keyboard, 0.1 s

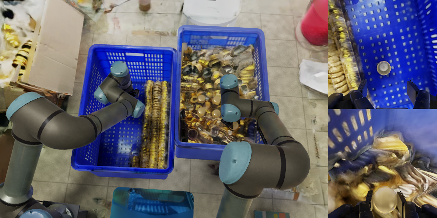R 352 1305 373, 27 90 -34, -78 0 -62, 42. L -196 1367 554, -1 100 0, -96 -1 30, 68. Camera 1550, 0 94 33, 100 0 0

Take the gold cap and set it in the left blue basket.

R> a1 r3 w1 x41 L> d1 r2 s1 x1
